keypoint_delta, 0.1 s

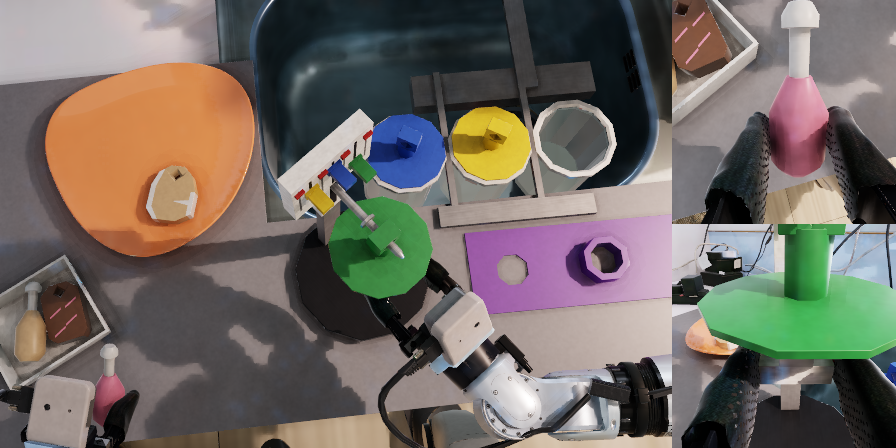R 43 655 137, -67 0 74, 74 0 67, 38. L -226 732 15, 13 76 63, 99 -3 -16, 30. Camera 803, 0 97 26, 100 0 0

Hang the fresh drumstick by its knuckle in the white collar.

R500500500513500512486500488 L495497500484501503505499499
